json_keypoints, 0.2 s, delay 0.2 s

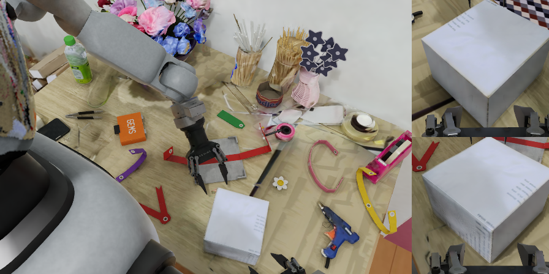R 224 -231 83, 35 61 -71, 86 -50 -1, 61. L 337 -42 83, -35 -62 -70, -87 50 0, 61. Camera -14 -225 848, 50 31 -81, 52 -85 0
{"right": {"points": [182.0, -304.3, 167.4, 189.6, -210.6, 82.8, 259.1, -251.2, 82.3]}, "left": {"points": [379.7, 32.2, 166.7, 302.2, -22.1, 82.5, 372.4, -62.2, 82.6]}}

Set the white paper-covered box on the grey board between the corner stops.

{"right": {"points": [186.4, -293.8, 152.7, 194.4, -200.4, 67.9, 263.2, -240.7, 67.5]}, "left": {"points": [372.5, 22.6, 152.1, 295.2, -31.2, 67.7, 364.5, -71.2, 67.6]}}
